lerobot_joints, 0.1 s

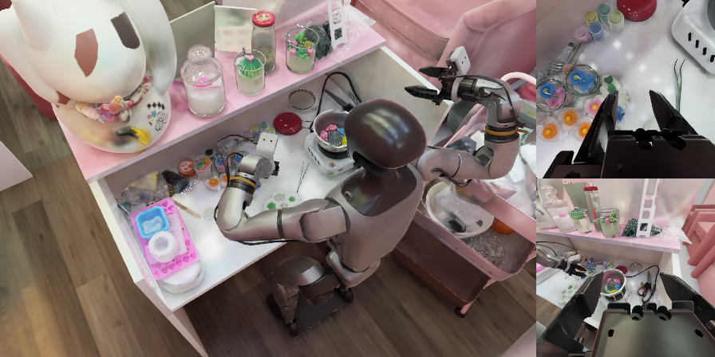R joints 40 -62 -106 -23 82 74 49, 165 -280 331, 88 36 -31, 36 -93 -5, 82. L joints -54 59 -44 -17 -84 63 13, 298 70 68, 41 -43 -81, -72 -69 0, 42. Camera -235 423 1005, 45 -30 -84, -55 -84 1
{"right_j1.pos": 40.0, "right_j2.pos": -61.8, "right_j3.pos": -106.1, "right_j4.pos": -23.1, "right_j5.pos": 82.4, "right_j6.pos": 74.0, "right_j7.pos": 48.9, "right_grip.pos": 100, "left_j1.pos": -54.2, "left_j2.pos": 58.7, "left_j3.pos": -44.5, "left_j4.pos": -17.3, "left_j5.pos": -83.8, "left_j6.pos": 62.9, "left_j7.pos": 13.1, "left_grip.pos": 52}

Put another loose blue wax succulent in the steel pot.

{"right_j1.pos": 40.0, "right_j2.pos": -61.8, "right_j3.pos": -106.1, "right_j4.pos": -23.1, "right_j5.pos": 82.4, "right_j6.pos": 74.0, "right_j7.pos": 48.9, "right_grip.pos": 100, "left_j1.pos": -46.0, "left_j2.pos": 60.5, "left_j3.pos": -39.4, "left_j4.pos": -20.9, "left_j5.pos": -91.2, "left_j6.pos": 58.9, "left_j7.pos": 26.6, "left_grip.pos": 53}
